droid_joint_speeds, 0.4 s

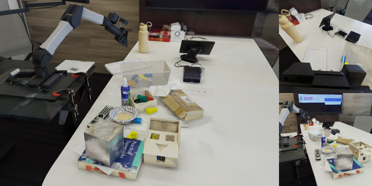R joints 62 145 120 -16 21 17, 340 538 212, 64 45 -62, 58 -81 1, 35. Camera 704 -1005 726, -14 85 -50, 99 16 0

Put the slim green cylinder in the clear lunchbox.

[-0.22, -0.14, -0.21, -0.06, -0.18, -0.17, 0.51]
